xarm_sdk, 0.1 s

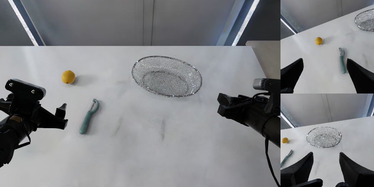R 260 -203 292, 83 24 -50, 12 -96 -26, 55. L 262 297 258, 82 0 -57, -20 -94 -28, 91. Camera -22 32 714, 57 1 -82, 1 -100 0
right.set_servo_cartesian([259.6, -203.3, 291.5, -152.4, -55.3, -16.4])
right.set_gripper_position(466)
left.set_servo_cartesian([262.4, 296.5, 258.1, -153.5, -50.6, -33.0])
left.set_gripper_position(777)

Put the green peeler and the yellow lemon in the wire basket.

right.set_servo_cartesian([287.8, -171.9, 302.9, -153.9, -52.0, -14.4])
right.set_gripper_position(457)
left.set_servo_cartesian([295.7, 301.6, 266.0, -154.3, -46.1, -34.4])
left.set_gripper_position(765)
